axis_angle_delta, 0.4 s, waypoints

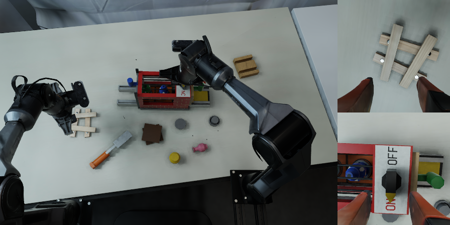R 345 -118 171, 21 0 -98, -15 -99 -3, 37. L 307 263 111, 14 -2 -99, -97 -22 -13, 46. Camera 6 -2 869, 32 -7 -94, -14 -99 2

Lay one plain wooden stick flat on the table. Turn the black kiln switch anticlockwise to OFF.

right position: 0.0 0.0 0.0; rotation: -0.99 0.11 -0.08 0.3; gripper: 3.6
left position: 2.2 -0.3 -3.2; rotation: 0.10 0.48 -0.87 15.4; gripper: 4.5
